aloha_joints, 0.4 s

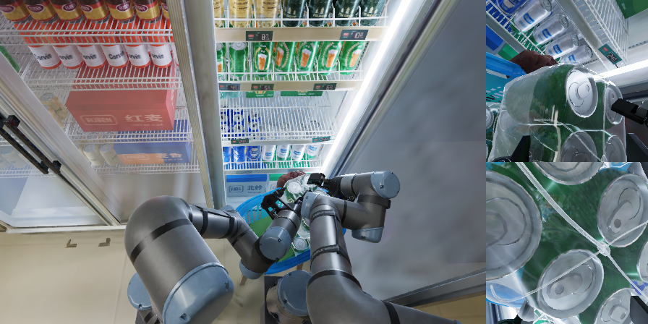R joints -104 -75 -142 -34 116 -165, 362 -313 49, 39 36 -85, 30 82 49, 88. L joints -140 -103 -138 23 108 -82, 310 -244 61, 71 -38 -59, 30 -59 75, 88. Camera -135 -36 984, 54 0 -84, 3 -100 2
[-2.451, -1.803, -2.411, 0.404, 1.882, -1.430, 1.00, -1.812, -1.313, -2.479, -0.589, 2.027, -2.887, 1.00]

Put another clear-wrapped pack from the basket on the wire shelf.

[-2.371, -1.731, -2.405, 0.359, 1.828, -1.334, 0.99, -1.762, -1.310, -2.441, -0.580, 2.057, -2.797, 1.00]
